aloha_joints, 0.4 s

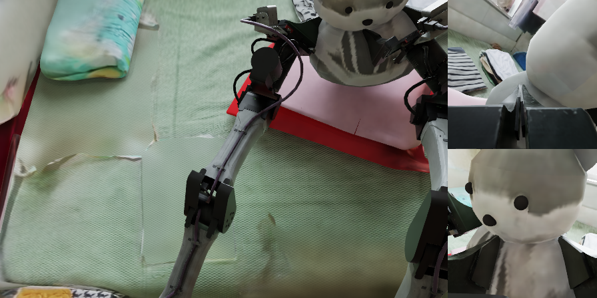R joints -12 119 101 40 -42 4, 607 -241 383, 81 51 27, 48 -86 19, 87. L joints -24 156 151 25 5 -41, 669 -104 337, 82 -46 34, -56 -58 59, 0. Camera 0 -3 960, 47 13 -87, 6 -99 -12
[-0.414, 2.715, 2.635, 0.429, 0.091, -0.709, 0.00, -0.213, 2.081, 1.755, 0.705, -0.740, 0.063, 1.00]

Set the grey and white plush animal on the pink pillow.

[-0.434, 2.716, 2.633, 0.458, 0.076, -0.671, 0.00, -0.183, 2.032, 1.721, 0.593, -0.573, -0.003, 1.00]
